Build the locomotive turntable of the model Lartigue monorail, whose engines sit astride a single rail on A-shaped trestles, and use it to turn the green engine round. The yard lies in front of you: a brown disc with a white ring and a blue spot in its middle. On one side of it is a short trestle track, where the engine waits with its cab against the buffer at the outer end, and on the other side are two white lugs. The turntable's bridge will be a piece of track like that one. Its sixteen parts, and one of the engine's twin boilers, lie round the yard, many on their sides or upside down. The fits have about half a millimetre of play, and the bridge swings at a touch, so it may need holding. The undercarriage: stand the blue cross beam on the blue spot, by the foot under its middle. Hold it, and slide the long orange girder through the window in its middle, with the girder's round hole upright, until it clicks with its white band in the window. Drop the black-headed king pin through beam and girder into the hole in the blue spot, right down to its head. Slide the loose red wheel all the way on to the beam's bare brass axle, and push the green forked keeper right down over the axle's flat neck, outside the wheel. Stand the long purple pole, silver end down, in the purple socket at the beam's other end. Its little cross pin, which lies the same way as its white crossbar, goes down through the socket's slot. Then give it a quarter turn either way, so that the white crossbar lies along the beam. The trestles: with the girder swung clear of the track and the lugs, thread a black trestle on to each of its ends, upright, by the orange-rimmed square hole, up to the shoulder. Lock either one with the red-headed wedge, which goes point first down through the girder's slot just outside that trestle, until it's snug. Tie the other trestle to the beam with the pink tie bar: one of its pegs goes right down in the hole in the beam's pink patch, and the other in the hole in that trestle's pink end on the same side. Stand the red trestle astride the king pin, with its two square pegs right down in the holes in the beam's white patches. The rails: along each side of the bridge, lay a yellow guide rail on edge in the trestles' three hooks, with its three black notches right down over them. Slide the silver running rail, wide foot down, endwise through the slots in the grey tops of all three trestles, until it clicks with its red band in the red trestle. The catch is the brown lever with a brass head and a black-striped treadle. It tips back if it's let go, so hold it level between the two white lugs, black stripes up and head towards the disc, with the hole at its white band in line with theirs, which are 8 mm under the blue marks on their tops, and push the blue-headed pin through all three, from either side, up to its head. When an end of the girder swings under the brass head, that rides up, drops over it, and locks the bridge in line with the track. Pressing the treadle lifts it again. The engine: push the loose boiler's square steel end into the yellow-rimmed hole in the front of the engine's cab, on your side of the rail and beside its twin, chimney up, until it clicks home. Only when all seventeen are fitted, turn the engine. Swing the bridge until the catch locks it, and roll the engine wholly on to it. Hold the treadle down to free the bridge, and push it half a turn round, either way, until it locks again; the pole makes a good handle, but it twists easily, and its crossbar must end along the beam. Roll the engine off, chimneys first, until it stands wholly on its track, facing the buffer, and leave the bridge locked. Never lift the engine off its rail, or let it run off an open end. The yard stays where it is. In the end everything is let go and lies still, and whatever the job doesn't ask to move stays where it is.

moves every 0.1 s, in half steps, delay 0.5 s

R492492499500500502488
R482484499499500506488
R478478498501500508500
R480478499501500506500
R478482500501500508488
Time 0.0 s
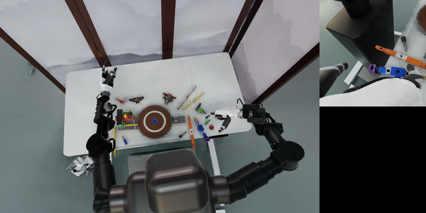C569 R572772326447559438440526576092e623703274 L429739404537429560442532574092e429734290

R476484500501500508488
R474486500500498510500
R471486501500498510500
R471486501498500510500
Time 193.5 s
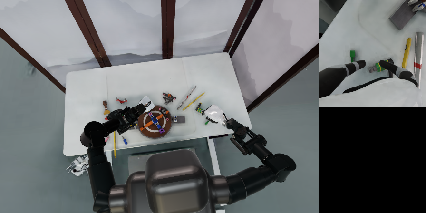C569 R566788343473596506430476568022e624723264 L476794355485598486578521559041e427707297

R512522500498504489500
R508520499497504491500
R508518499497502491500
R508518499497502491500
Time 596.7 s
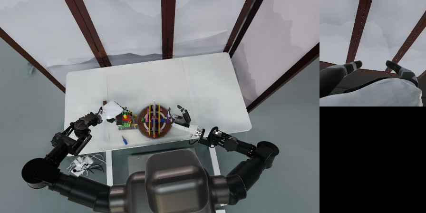C569 R517743341477478595407535485038e615730278 L447754334534593488570483569064e391688257

L481502529492468489500
L481506529492468489500
L479512529490468488500
L479516529490468488500
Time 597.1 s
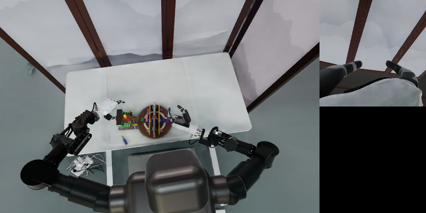C569 R517743341477478595407535485038e615730278 L443751340545589492549482585086e391688256

L481520529492468489500
L481524529492468489500
L481530527490468488500
L481534527490468488500
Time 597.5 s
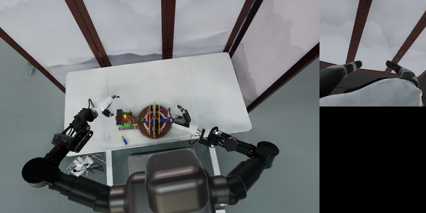C569 R517743341477478595407535485038e615730278 L439751346554584499525485596087e391688258

L483538528490468488500
L483542528490468488500
L484546526490468488500
L484550526490468488500
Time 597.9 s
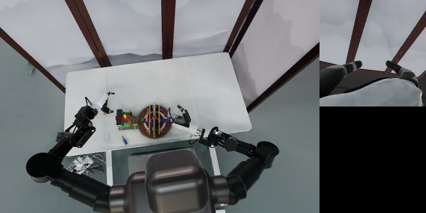C569 R517743341477478595407535485038e615730278 L434754352561579508500490599087e393690263

L486554524490470488500
L486558522490470488500
L486562522490468486500
L489564520490468488500
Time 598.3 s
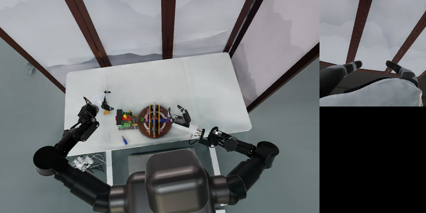C569 R517743341477478595407535485038e615730278 L430761359565574519474498597087e395693269

L489568516490468488500
L491568517490468488500
L492568513490468488500e537532536
L496562510492472489500e537528532
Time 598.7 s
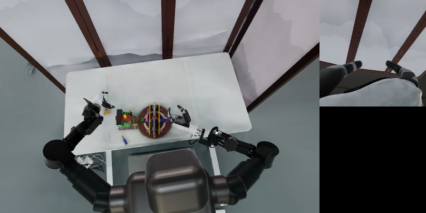C569 R517743341477478595407535485038e615730278 L426771364565569530452507588087e399699276

L502536511495484493500
L501532506495484493500
L497534504495480493500
L500534502495484495500
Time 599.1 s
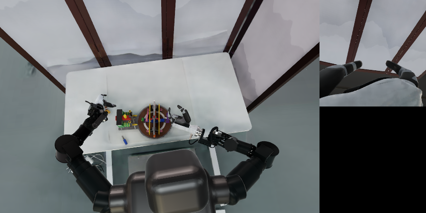C569 R517743341477478595407535485038e615730278 L423784368563566542433518572087e404706282

L502526500495488495500
L500522500497492495500e518502513
L500520500498494498500e516498511
L503508507500496500500
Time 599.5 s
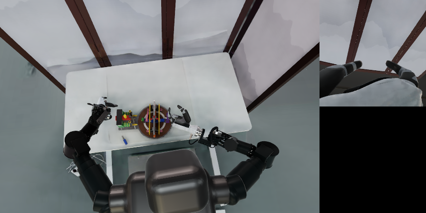C569 R517743341477478595407535485038e615730278 L422791370559564549424525560087e410711286

L503510505500496498500
L498516500498496498500
L498516498
L500508498
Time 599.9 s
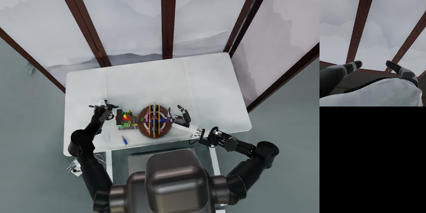C569 R517743341477478595407535485038e615730278 L422797370557564552420530552087e413714289

L500504498
hold
hold
L500508498
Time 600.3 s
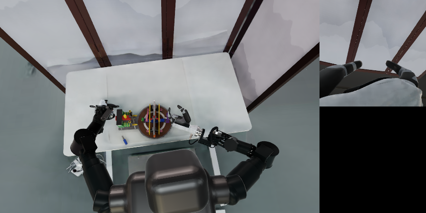C569 R517743341477478595407535485038e615730278 L422799371556563553419530550087e415715290

L500510500
L500514500
L502516500
L502516498
L502514500
L488510498
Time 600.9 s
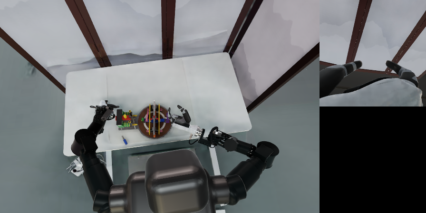C569 R517743341477478595407535485038e615730278 L422800371556563553419531550087e415716290

L477504494e498492500
L466500495e494490499
L469492501
L472496496
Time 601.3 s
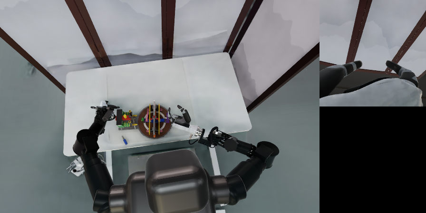C569 R517743341477478595407535485039e615730278 L422803371556563553419531550087e416718290

L471500489
L474502486
L474502486
L477502482
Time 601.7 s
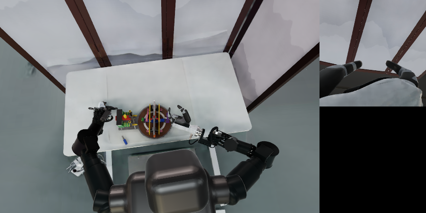C569 R517743341477478595407535485039e615730278 L418804370557563552419531550087e416717289

L479502478
L479502478
L479500480
L487490496
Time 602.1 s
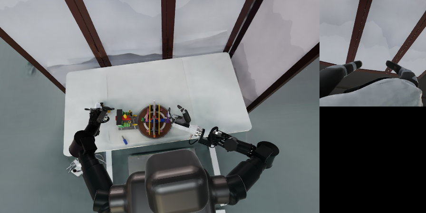C569 R517743341477478595407535485039e615730278 L413803368557563553419531550087e413716288

L494480509
L501472520
L500472522
L500482514
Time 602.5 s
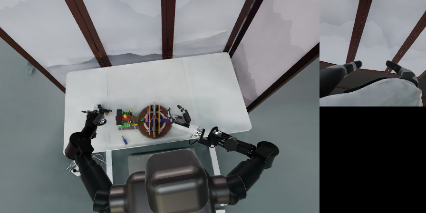C569 R517743341477478595407535485039e615730278 L409803365557563553419531550087e410715286

L501492506
hold
hold
hold
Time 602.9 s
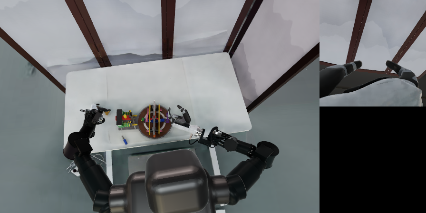C569 R517743341477478595407535485039e615730278 L408800366557563553419531550087e409713286

L500500500501514508490
L500500498502528514490
L501498496504534515484
L499498496504534515488
L499500494504532515484
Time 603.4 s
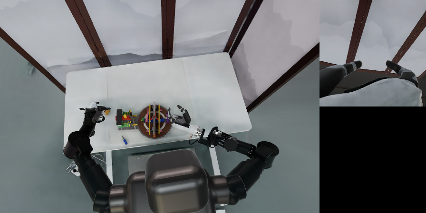C569 R517743341477478595407535485039e615730278 L408799367557563553419531550087e409712286

L499500494503532517489
L499500494503532517485
L499498494504532515488
L499498492502532514495
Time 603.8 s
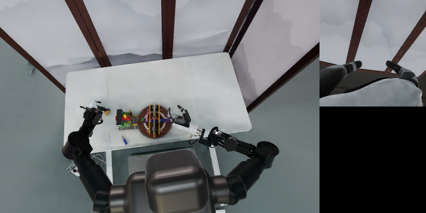C569 R517743341477478595407535485039e615730278 L408799366560568542428522566072e409711286

L497498491501532516500
L499498494503534517500
L499500494504534515500
L499500494504532515500
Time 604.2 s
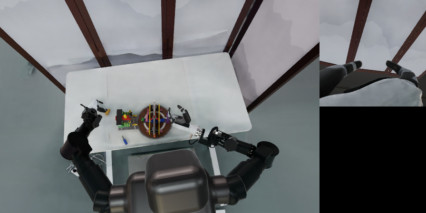C569 R517743341477478595407535485039e615730278 L408799365559575529444512582048e408710285

L497500493503532517500
L497500493503532517500
L497498495503532517500
L499500496503532517500
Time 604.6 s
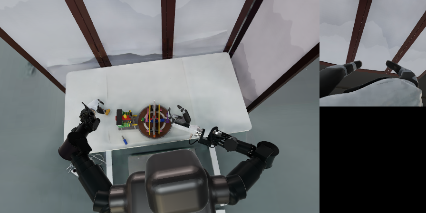C569 R517743341477478595407535485039e615730278 L408799363555582516466505594046e407709285

L501500496504532515500
L501504494504534515500
L499506496503534517500
L501512494503532517500
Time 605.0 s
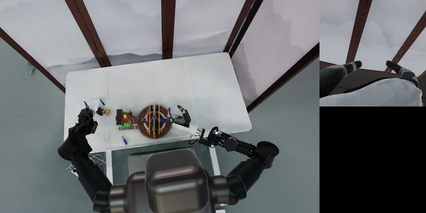C569 R517743341477478595407535485039e615730278 L408800361547588504489501599046e407709285

L503512494503532517500
L503516494500522510500
L502516498499510504500
L503518496499508504500
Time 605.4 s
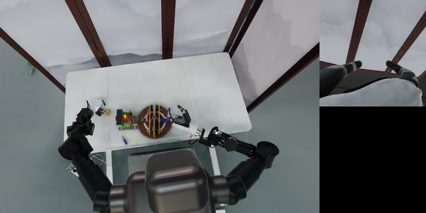C569 R517743341477478595407535485039e615730278 L407800360536593496515498599046e408709285

L503518494499508504500
L503516496500506502500
L501510496
L501506496
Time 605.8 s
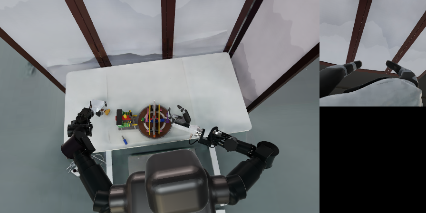C569 R517743341477478595407535485039e615730278 L408802360526596492533499595045e409712286

hold
hold
hold
hold
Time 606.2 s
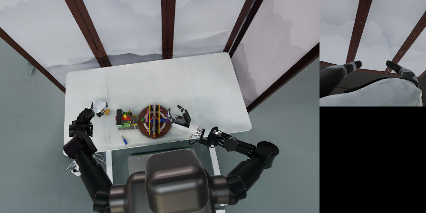C569 R517743341477478595407535485039e615730278 L408805359524597491537499593045e410714287

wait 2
L502506500
L502512498
L502514498
L502514500
L502512500
L502512500
L502508502500500500491
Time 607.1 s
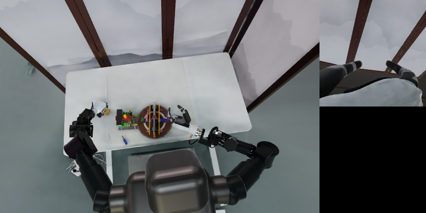C569 R517743341477478595407535485039e615730278 L408806359524597491537500593045e411715286

L500504502500500500491
L500502502500500500490
L499502504500498500492
L500500502500498500472
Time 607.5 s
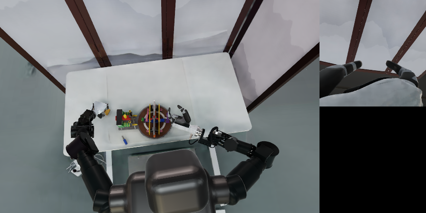C569 R517743341477478595407535485039e615730278 L408809359524597491537500593045e411718286

L500500500500500500475
L500500500500500500476
L500500500500500500476
L498500500500500500476
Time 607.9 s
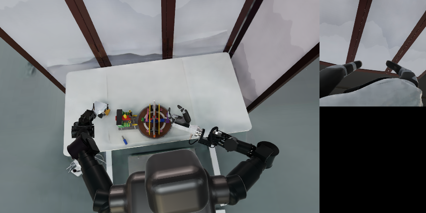C569 R517743341477478595407535485039e615730278 L408810359523597491538500593030e412719286

L500496500
L500492500
L500484502
L497478504
L497482506
L497490506
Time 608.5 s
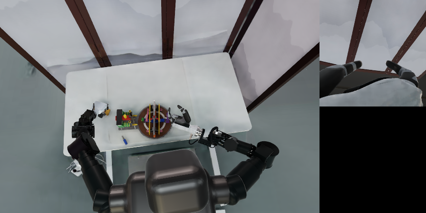C569 R517743341477478595407535485039e615730278 L409810359524597491537500593028e412719287

L499496504
L499496504
L499496504
L497496504
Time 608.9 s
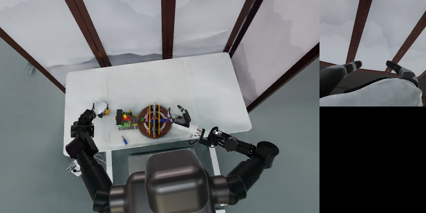C569 R517743341477478595407535485039e615730278 L409808359524597490537500593028e411717287

L498496502
hold
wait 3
R506504501498502502500 L505492505502504500490
R512508502495502503500 L510482512502506500490
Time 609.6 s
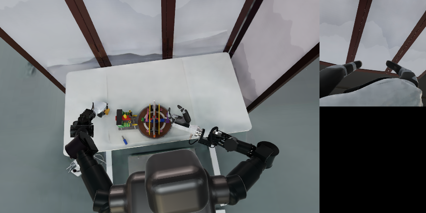C569 R517743341477478595407535485039e615730278 L409807359524597491537500593028e411716287

R513510504495504503500 L514476514502508498490
R513508504 L512480512500508498490
R513506504 L513482510500508500490
R513506504500502502500 L518482511502508500490
R513508504 L522480512502508500490
R513508504498502502500 L524480512502510500490
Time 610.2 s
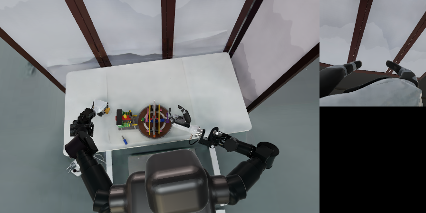C569 R518744341478480595407533485039e615730278 L410805360523597491540499592028e411715287

R513510504 L524480512502510498490
R514508502 L523482510502510500490
R514508502498502500500 L520480511502510500490
R510506502e502510486 L517488509502506498490
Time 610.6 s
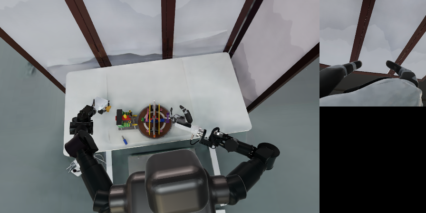C569 R520745342479480596406532486039e616730276 L412801363523597491545498589028e412713288

R506502503503502496496e500512488 L515488507502506500490
R500508498505500495500 L521484506502508500490
R500504500507498495500 L525480506502508500490e494488497
R500500500509500495500 L525482506502508500490e494490497
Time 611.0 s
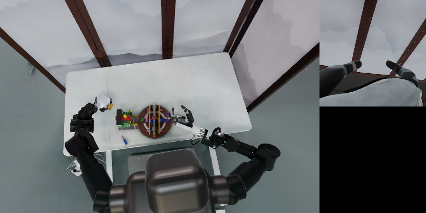C569 R523746342480481596406531487039e616730275 L416797365522597490551497586028e413711289

R500500500509500493500 L519482505502506500490
R498498502507498493500 L521480506502508500490
R500498502507500493500 L523478508502508500490
R502498502507500495500 L517486505500506500490
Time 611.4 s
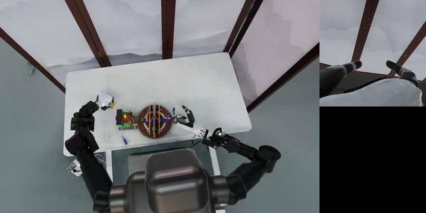C569 R524747342480479596407534488039e617731274 L420794366521597490555496583028e414709290

R502498502507500495500 L520488501500506500490
R502498502507500493500 L524484502502508500490
R502498502509500493500 L526480504502508500490
R502498502509500493500 L524480504502508500490
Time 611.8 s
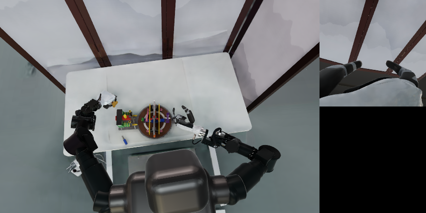C569 R523747342478475594408538489039e617731274 L424791367520598491560495580028e413707290

R502498502509500493500 L524482502502508500490e496492497
R500496502509500493500 L526482502502508500490e496492497
R501498504507500493500 L522482502502506500490
R502498502507500495500e501504494 L518486503502506500490
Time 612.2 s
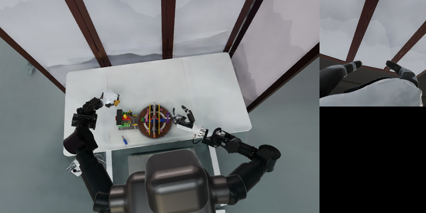C569 R523747342477471593410542491039e617731275 L429788367519598490564495577028e414704290

R502498502507500493500e501506494 L518484503502506500490
R500506500505500493500 L522484500502508500490
R500502500507500495500 L526482500502508500490
R500498502509500495500 L526482500502508500490
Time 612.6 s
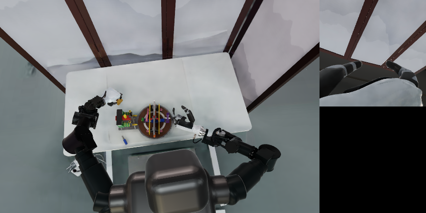C569 R523747342475467591412546493039e617731275 L433784368518598490568495573028e414702290

R500500502509500493500 L526482500502508500490
R500498502509500493500 L526482500502508502490
R500496502507500493500 L526482500502508502490
R499498504505500495500 L522486500502506500490
